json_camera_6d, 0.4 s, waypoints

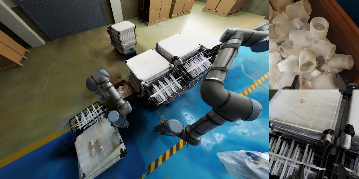R 656 -326 691, -41 8 91, 64 -68 35, 60. L -321 122 1390, 28 48 83, -6 87 -48, 68. Camera 1592, -7 -51 -86
{"right": {"position": [0.656, -0.326, 0.691], "rotation": [-0.648, -0.728, -0.224, 0.643, -0.680, 0.351], "gripper": 0.060}, "left": {"position": [-0.321, 0.122, 1.390], "rotation": [0.959, -0.088, -0.270, -0.056, 0.873, -0.484], "gripper": 0.068}}

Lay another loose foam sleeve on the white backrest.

{"right": {"position": [0.656, -0.326, 0.691], "rotation": [-0.649, -0.728, -0.222, 0.644, -0.680, 0.350], "gripper": 0.060}, "left": {"position": [-0.295, 0.161, 1.511], "rotation": [0.960, -0.146, -0.238, 0.013, 0.875, -0.485], "gripper": 0.068}}
